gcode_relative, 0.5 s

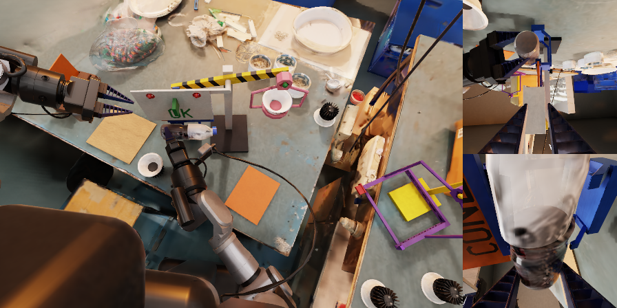R 442 75 90, 87 46 -16, -18 -1 -98, 49. L 457 159 209, 12 -84 -53, 99 14 0, 29. Camera 146 -165 762, 35 4 -94, 11 -99 0

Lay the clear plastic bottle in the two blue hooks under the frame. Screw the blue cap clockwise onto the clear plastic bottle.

T1 G91 G1 X9.2 Y1.6 Z-8.3 A-0.2 B-0.1 C0.1 S37.6
T2 G91 G1 X0.0 Y0.0 Z0.0 A0.0 B0.0 C0.0 S28.3
